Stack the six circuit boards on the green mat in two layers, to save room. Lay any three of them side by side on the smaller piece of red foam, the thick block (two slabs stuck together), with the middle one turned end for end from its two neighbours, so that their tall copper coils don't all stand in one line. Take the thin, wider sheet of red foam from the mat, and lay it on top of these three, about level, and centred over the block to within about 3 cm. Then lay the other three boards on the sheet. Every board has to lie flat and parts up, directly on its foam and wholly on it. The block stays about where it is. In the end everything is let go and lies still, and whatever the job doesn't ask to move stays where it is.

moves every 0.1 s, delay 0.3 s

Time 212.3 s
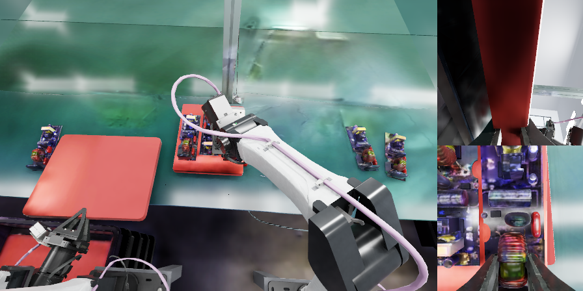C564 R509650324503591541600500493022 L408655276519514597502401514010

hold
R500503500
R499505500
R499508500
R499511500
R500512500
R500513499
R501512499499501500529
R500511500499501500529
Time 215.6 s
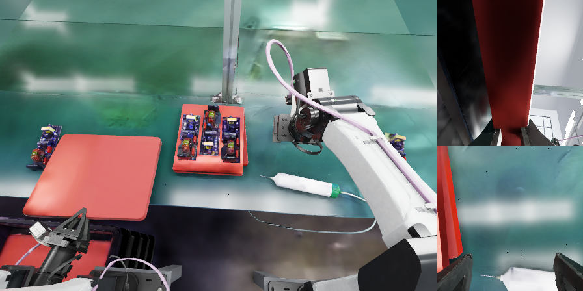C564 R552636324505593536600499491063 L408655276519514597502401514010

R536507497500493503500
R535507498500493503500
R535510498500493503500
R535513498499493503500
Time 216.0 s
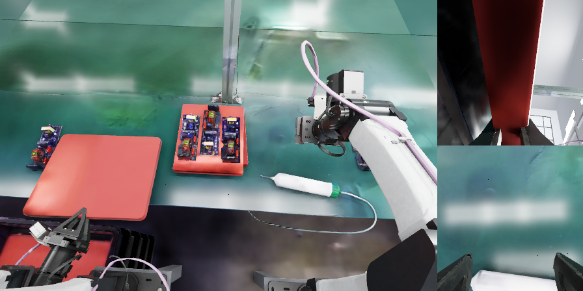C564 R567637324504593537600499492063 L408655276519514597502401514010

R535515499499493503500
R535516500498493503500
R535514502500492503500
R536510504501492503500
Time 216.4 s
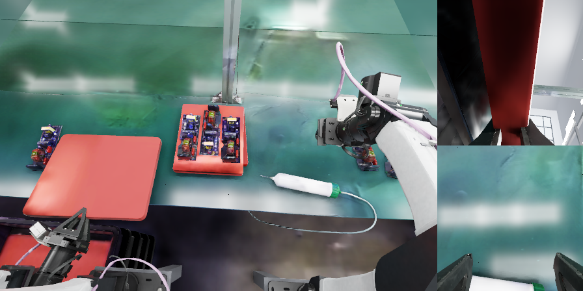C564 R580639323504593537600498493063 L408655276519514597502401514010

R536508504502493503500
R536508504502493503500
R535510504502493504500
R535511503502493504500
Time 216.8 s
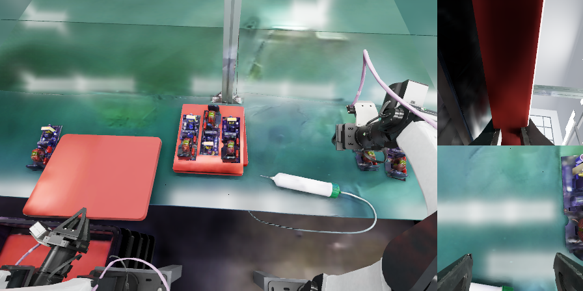C564 R594642322504593536600498495063 L408655276519514597502401514010

R534511503502493504500
R530510502502493504500
R521508502502493504500
R516507501502494505500
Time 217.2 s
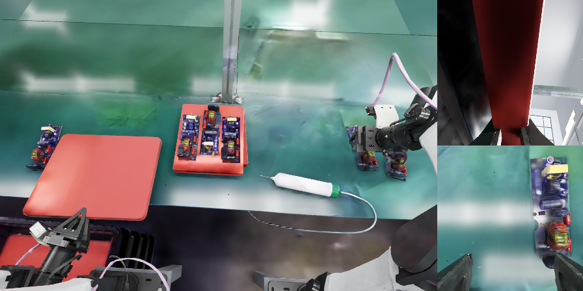C564 R608645322504593537600498496063 L408655276519514597502401514010

R512507500502494505500
R511507500501495505500
R509508499501496505500
R503507499500496505500
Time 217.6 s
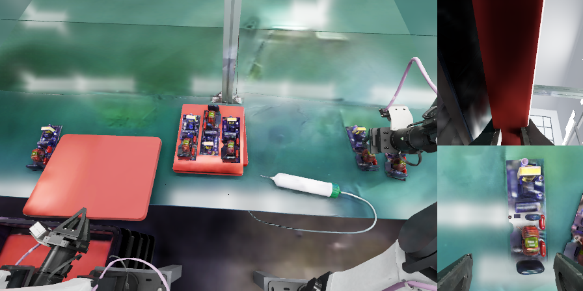C564 R616646323503592539600497498063 L408655276519514597502401514010

R501507499500496506500
R502507500501496506500
R504507499501497506500
R505508498500497506500
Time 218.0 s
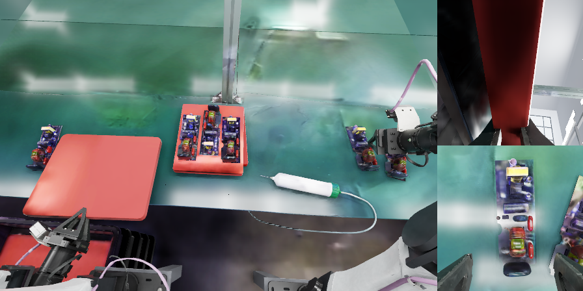C564 R620646323503592540600497499063 L408655276519514597502401514010

R504508498500497505500
R501507499500497505500
R497507498500497506500
R496506499500498506500
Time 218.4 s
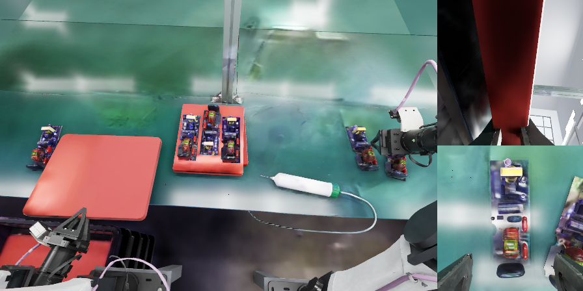C564 R623647323503592540600497500063 L408655276519514597502401514010

R496506498501498506500
R496506498500498506500
R496507498500498506500
R497506498500498505500
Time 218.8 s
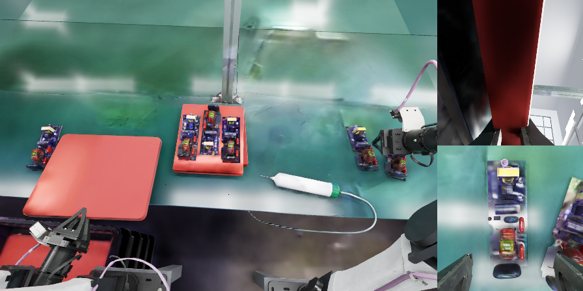C564 R623647323503592540600497501063 L408655276519514597502401514010

R497504499500498503500
R497501500
hold
hold
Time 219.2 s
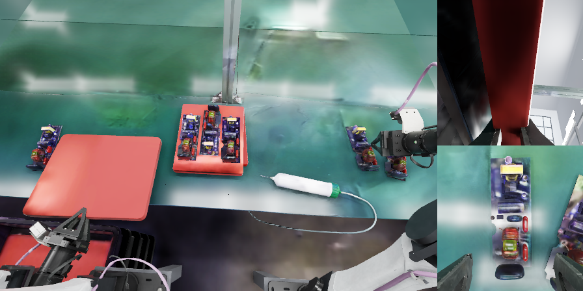C564 R622649322498592540600501502063 L408655276519514597502401514010

hold
hold
R502509499 L502495503
R504519498 L503491505498500500490
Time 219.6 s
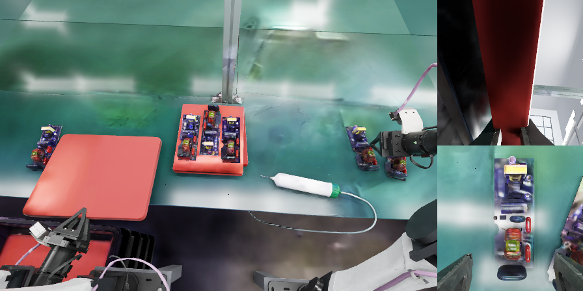C564 R622648322497591541600502503064 L408655276519514597502401514010

R505529497 L504485508
R505537495 L502483509
R504537496 L500484510500499498490
R504532499 L500484511501499496490
R503524501 L499482511502500496490
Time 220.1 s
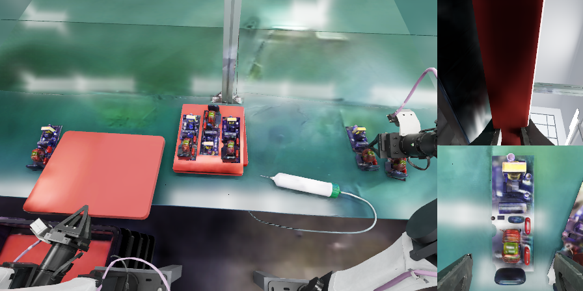C564 R623654322497592540600502503064 L411651278521517596506401516010

R503520502 L499480511503500497490
R502514501 L499477512503501497490
R501511500 L501476512504501497490
R500508499 L502473512505502496490
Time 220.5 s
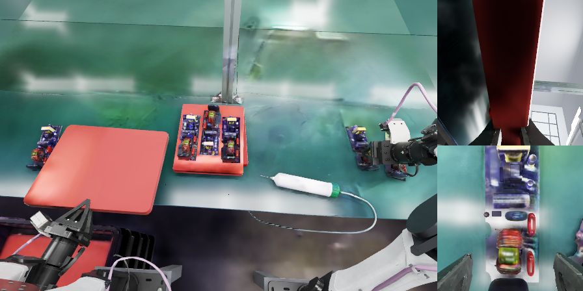C564 R623662321497592540600502503064 L413646281522517596505401516010

R499508498 L502472512505502497490
R499508497 L503469512506504497490
R498508496 L505468512506504498490
R499507497 L508466512506505498490
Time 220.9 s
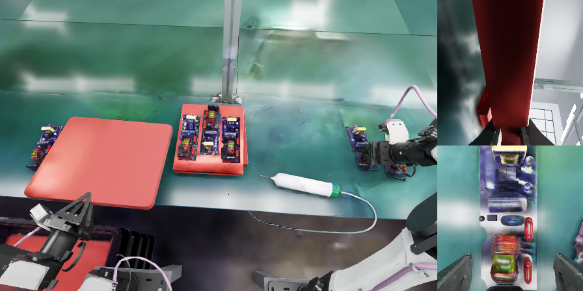C564 R624662322498591541600501503064 L417640284525515596502401515010

R500504498 L512464511506506499490
L515462512506507500490
L518462513506507500490
L523465514506506501490
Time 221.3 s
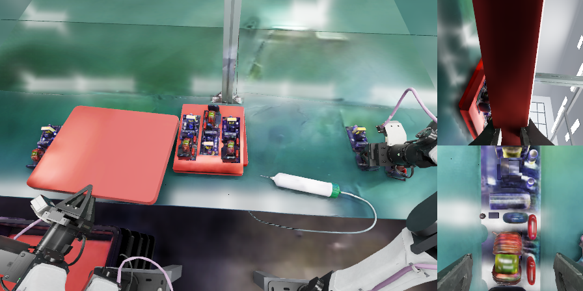C564 R623664322497591540600501503064 L422632287531510594499401510010

L523467515506504501490
L522470518506501502490
L520472521506498502490
L520477523505495502490
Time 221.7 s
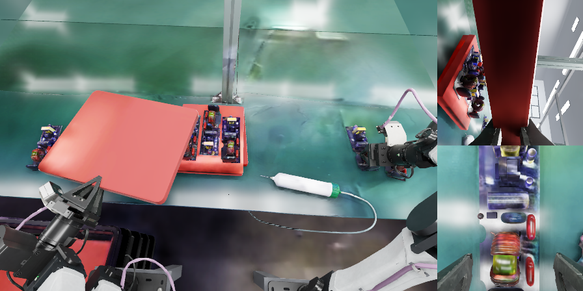C564 R623664321498591541600501503064 L433624290545505589497400507010

L519480524506492502490
L517484525505489502490
L516487527505486501490
L513488527505484501490
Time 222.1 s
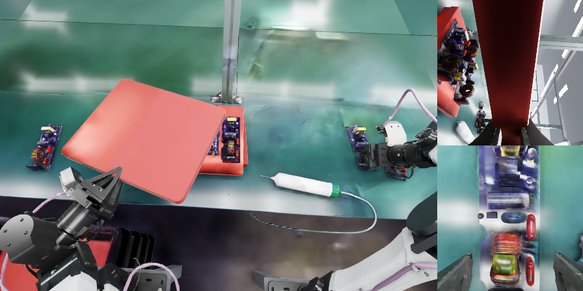C564 R623664321498591540600501503064 L446619294554504584498400506010

L511490527505481501490
L507489526505479501490
L506488526506478501490
L505486525508477501490
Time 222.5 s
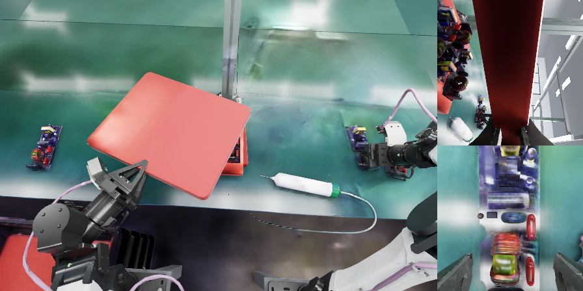C564 R623664321498591540600501503064 L460620298556505583500400507010

L506482526510476500490
L508477524513476499490
L509473524515475498490
L509471523516474496490
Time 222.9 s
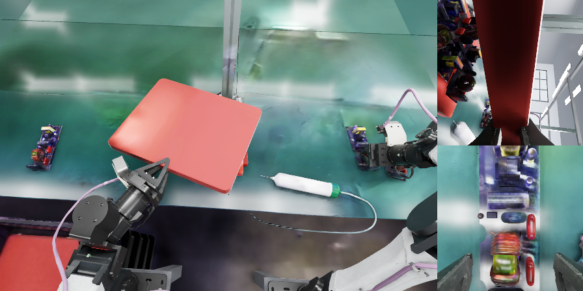C564 R623664321498591540600501503064 L471626301551514585504401514010

L510469523516474494490
L509465524517474492490
L507463524517475490490
L501463522516477488490
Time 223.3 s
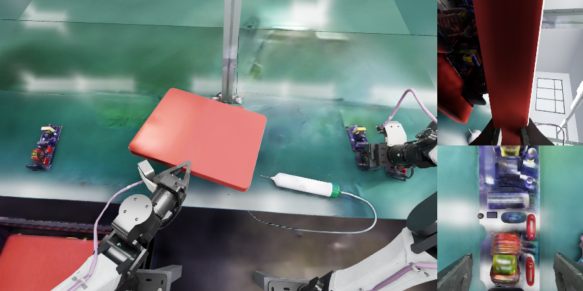C564 R623664321498591540600501503064 L482636302542523588514403518010

L497466519513479488490
L496469517511480488490
L498473516509483489490
L499478514508485490490
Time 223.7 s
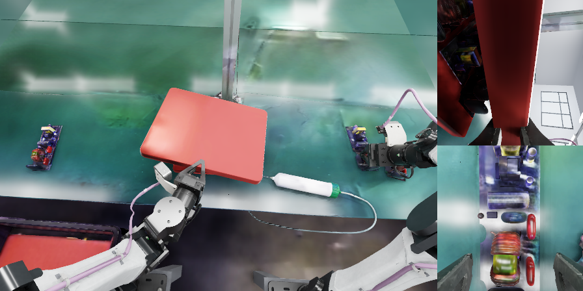C564 R623664321498591540600501503064 L488637305531520593515402516010

L496479512507487490490
L496479511507488491490
L497479511507488491490
L499482512505488492490
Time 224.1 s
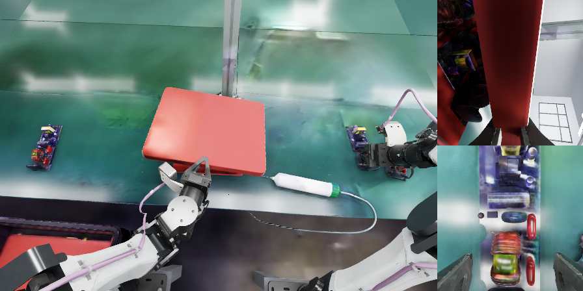C564 R623664321498591540600501503064 L490637306525519595513402517010

L499486511504488492490
L498486510504489493490
L496487509504490494490
L494486509505491494490
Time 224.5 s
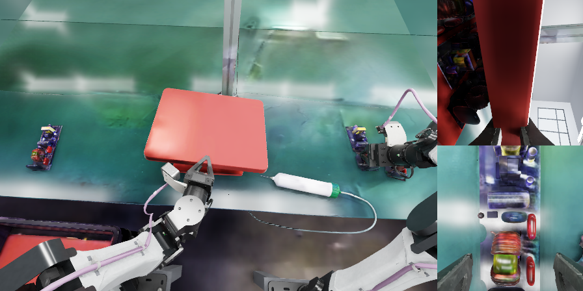C564 R623664321498591540600501503064 L491636307522519596511402517010

L494484509506491494490
L495483509506491493490
L495482509506492493490
L495481508507492493490
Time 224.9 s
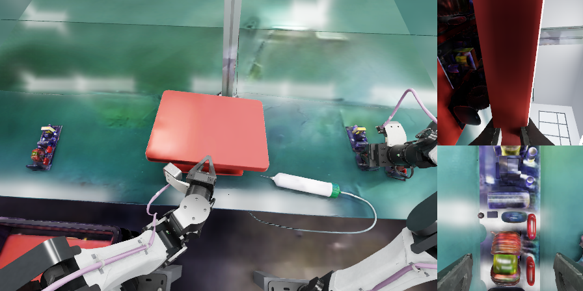C564 R623664321498591540600501503064 L492638307520521596511402519010

L495483507506493494490
L495487505505494495490
L497490503504497496490
L499493502502498497490
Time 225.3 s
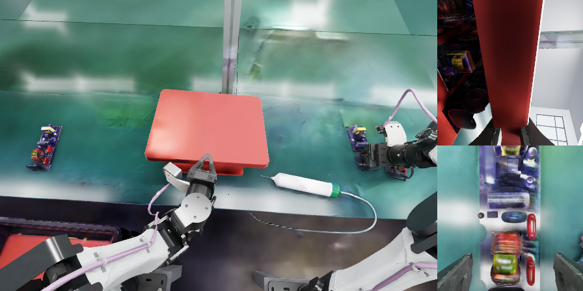C564 R623664321498591540600501503064 L491636309516518597508402517010

L500497500
hold
hold
hold
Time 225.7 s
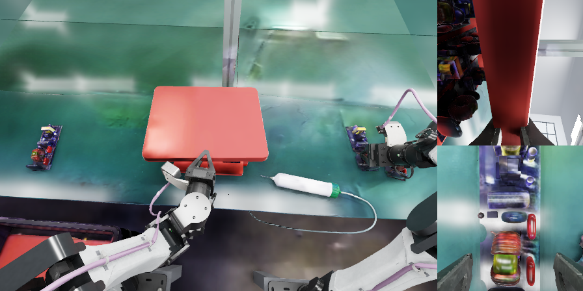C564 R623664321498591540600501503064 L490633310513514598504401514010

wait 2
R500500500500500500460 L506508500
R500499500500500500460 L511514501
R500499500500500500462 L512520502
R502499500500500499483 L509520502
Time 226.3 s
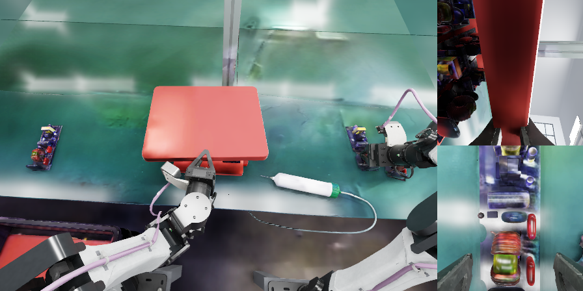C564 R623664321498591540600501503047 L491633310513514598503401514010

R503499500500500498487 L504514502
R503499501500500498487 L501509502503499497490
R503499500500500498487 L500508501502499498490
R503499500 L499508500
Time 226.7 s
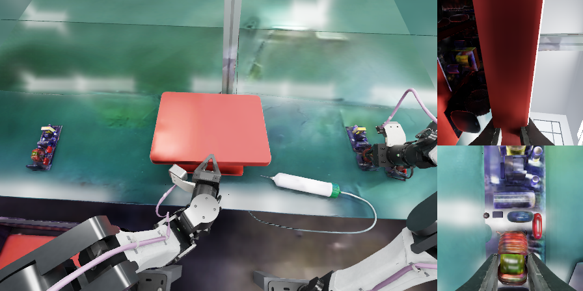C564 R622664321496591540600503503022 L494641310514517598506401516010

R503499500 L499510500501500500540
R503499501 L498513499500500500540
R502488501 L498517499500500501529
R502477501 L497517498
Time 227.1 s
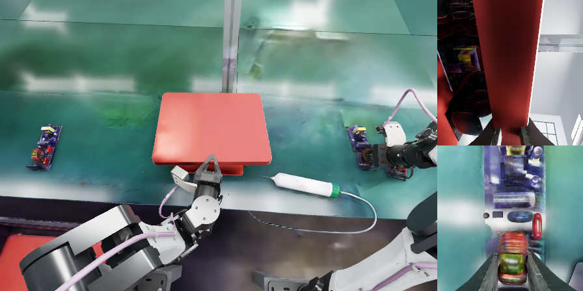C564 R622664321496591540600503503022 L495642310514514598503401514020

R499465501 L497517498
R497452502 L497515498
R486446503 L496511490
R477444505505501500490 L495507482
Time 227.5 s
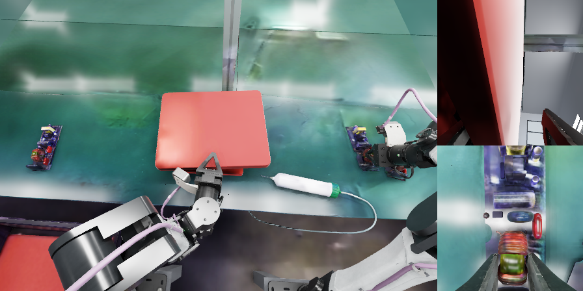C564 R623664320497592538600502503022 L495646311514514598503401513049

R466449504505501501490 L493504469
R458457505504501502490 L489502461498499502500
R453467502502502503490 L483494464498498503500
R453473500501503504490 L478488471498496505500
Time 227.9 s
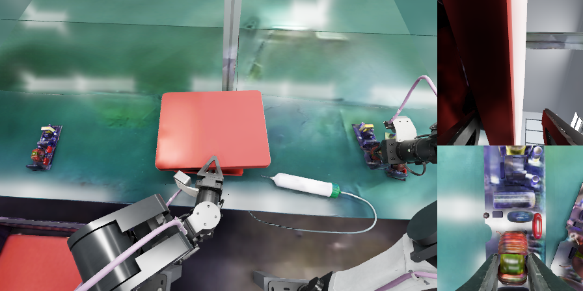C564 R621651319500592539600499502022 L496648306516514598504401513049

R455474499501503504490 L472490483496495510500
R457472500502503503490 L470495489494495515500
R457471501503503503490 L469502494491497519515
R456472501503503502490 L469507496489498522515
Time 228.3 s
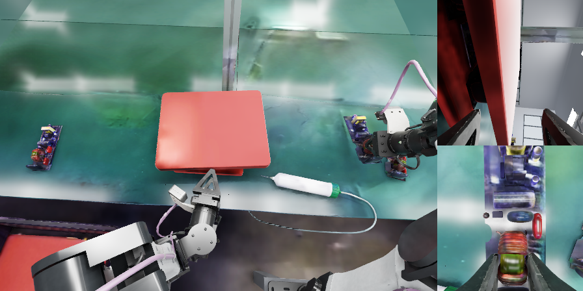C564 R607644320500593538600499503022 L493640297516511598500401511049

R455474501503503503490 L467511498488499525509
R455475501503503503490 L467514499487501527500
R456476501502503503490 L467513500486503528500
R456477500502503503490 L467511501485504528500
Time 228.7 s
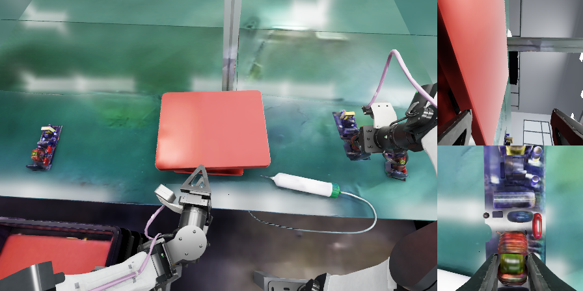C564 R595637320500592538600499503022 L486632296512513598504401513063

R456478500502503503490 L466508502484505528500
R456478500502503502490 L465509502483507528500
R456479499503503502490 L462512502481508528500
R456480499503502502490 L462515501480509527500
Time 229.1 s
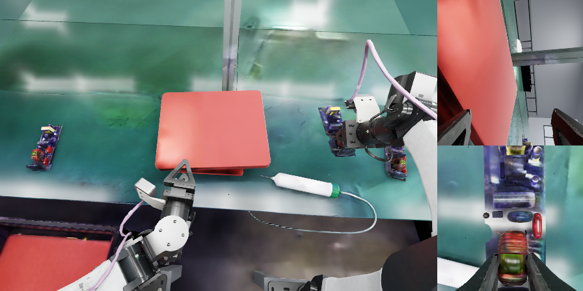C564 R582632321500592538600499503022 L475627298508520598519404519064

R457480499503503503490 L464517501479510525500
R457482499502503503490 L467518500479511524500
R456483500502503503490 L468519500480512522500
R456481501503503502490 L469517500481513520500
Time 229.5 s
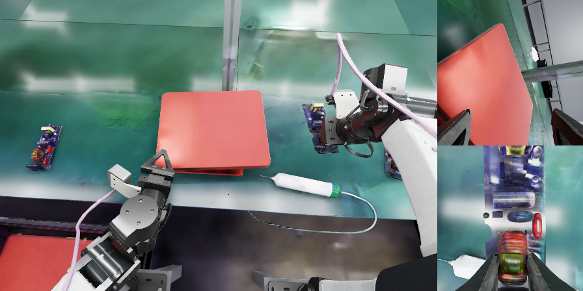C564 R568629321500592538600498504022 L460624302502532595537412529064

R456479502505504502490 L469516501482514517500
R457477504506504502490 L470514502483515516500
R457477505506504502490 L472515502484515514500
R457477505506504503490 L473516502484516513500
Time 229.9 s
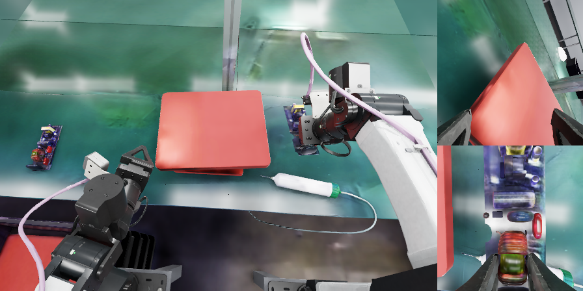C564 R554629320499594535600499506022 L446625304496544590552424540064

R457480505505505503490 L473514502486517512500
R457485504504505503490 L471512503487517511500
R457489504503505502490 L471512503488517510500
R456494505502505502490 L471510503490517509500
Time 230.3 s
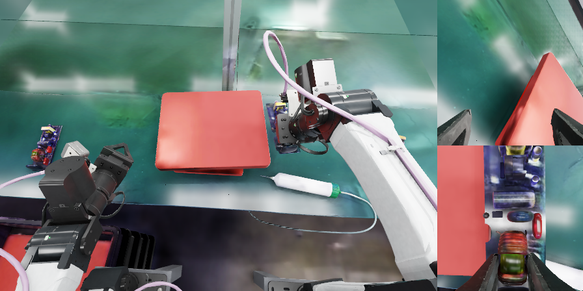C564 R541625320498593538600499507022 L432629307495557582563438547064

R456495505502505501490 L471510503491517508500
R457495505502505502490 L470511503491516508500
R457494504503505502490 L470511503491516508500
R457494504503504502490 L469512503491516507500
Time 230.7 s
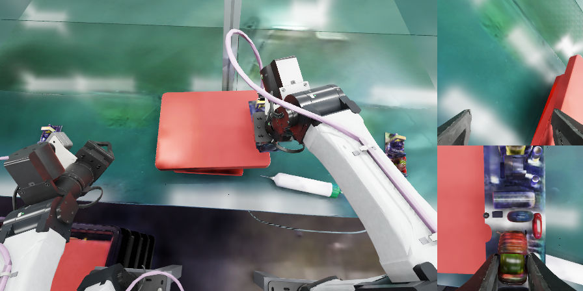C564 R527624320498592538600499507022 L419632309496565576572449547064

R457495504503504501490 L468512502491516507500
R456496504502504501490 L468513502491516506500
R460497503502505501490 L468514502491516506500
R463497503502505501490 L468514501490516506500
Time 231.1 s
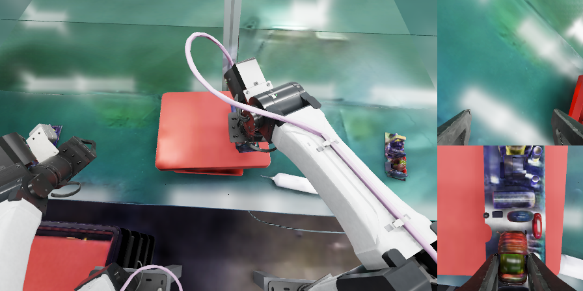C564 R513625320498592539600499507022 L406634312497571570580460544064

R470497502502505501490 L468515501490515506500
R474496503502504501490 L468515500490515505500
R483496503502504501490 L469517499490514504500
R490495503502503501490 L468518498489514504500
